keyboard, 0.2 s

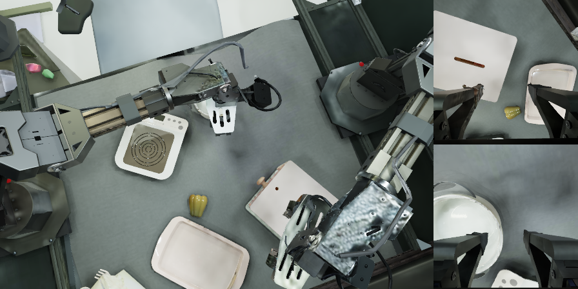R 1 684 227, 2 100 1, 7 1 -100, 41. L 126 573 -53, -1 100 0, -42 -1 -91, 60. Camera 756, -1 98 21, 100 1 0

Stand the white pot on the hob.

R> f4 x1
